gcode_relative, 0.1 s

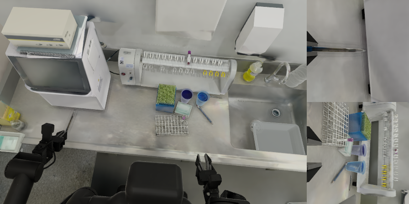R 257 -224 115, 95 16 -27, 17 -99 0, 29. L 322 495 53, 69 -6 -72, -11 -99 -2, 9. Camera 62 6 1159, 41 3 -91, 9 -100 1

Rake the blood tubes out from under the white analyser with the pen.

T1 G91 G1 X0.0 Y0.0 Z0.0 A0.0 B0.0 C0.0 S30.1
T2 G91 G1 X1.9 Y16.1 Z-2.8 A0.2 B-0.1 C-1.0 S0.0
